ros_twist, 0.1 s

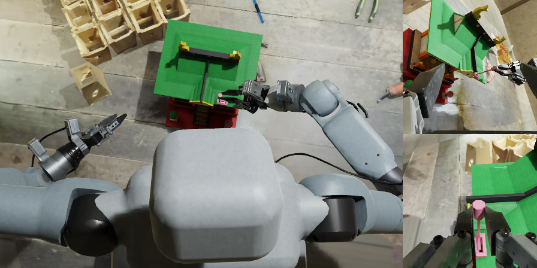R 335 -54 306, 19 84 -51, 98 -22 0, 12. L 270 235 376, 66 -71 -27, -19 -49 85, 79. Camera 13 18 1544, 17 -1 -99, -3 -100 0

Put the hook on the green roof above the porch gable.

right_twist: {linear: {x: -0.001, y: -0.001, z: -0.011}, angular: {x: 0.00, y: 0.00, z: 0.00}}
right_gripper: {position: 0.000}
left_twist: {linear: {x: 0.000, y: 0.000, z: 0.000}, angular: {x: 0.00, y: 0.00, z: 0.00}}
left_gripper: {position: 0.080}
